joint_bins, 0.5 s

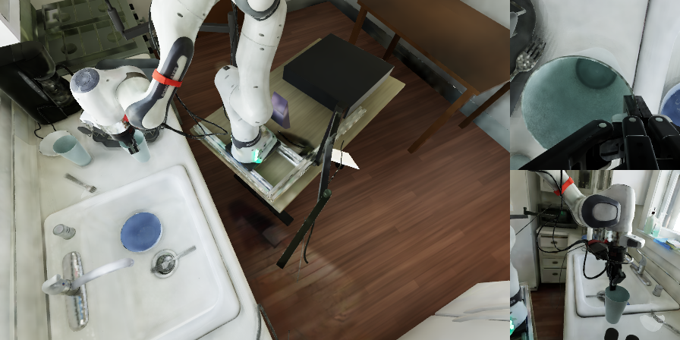R joints -10 -21 -14 -152 -19 134 5, 365 -190 178, -1 -16 -99, 24 96 -16, 3. Camera 408 464 904, -34 -34 -87, -71 71 0

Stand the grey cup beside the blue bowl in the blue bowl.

140 148 140 147 135 127 138 1
